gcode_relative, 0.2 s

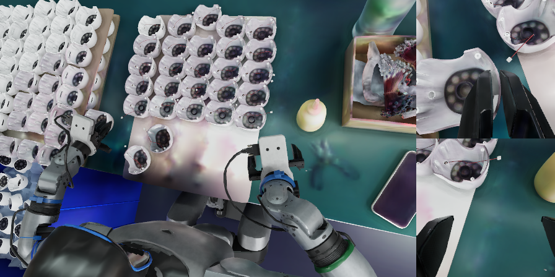R 245 -154 80, 66 18 -73, 26 -97 0, 81. L 257 311 68, 77 -6 -63, -22 -96 -18, 8. Camera 168 -186 709, 12 29 -95, 17 -95 -27

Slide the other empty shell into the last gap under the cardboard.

T1 G91 G1 X0.0 Y0.0 Z0.0 A0.0 B0.0 C0.0 S81.4
T2 G91 G1 X-0.1 Y3.3 Z-4.2 A0.0 B0.0 C0.0 S0.0
